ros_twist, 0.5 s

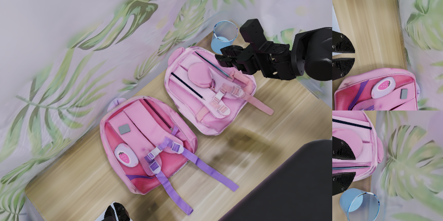R 365 -399 150, 70 3 -72, 4 -100 0, 22. L 255 184 126, 65 -16 -75, -24 -97 0, 8. Camera 177 48 987, 21 -20 -96, -70 -71 0

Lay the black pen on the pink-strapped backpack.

right_twist: {linear: {x: -0.001, y: 0.001, z: -0.001}, angular: {x: 0.00, y: 0.00, z: 0.00}}
right_gripper: {position: 0.022}
left_twist: {linear: {x: 0.000, y: 0.000, z: 0.000}, angular: {x: 0.00, y: 0.00, z: 0.00}}
left_gripper: {position: 0.008}
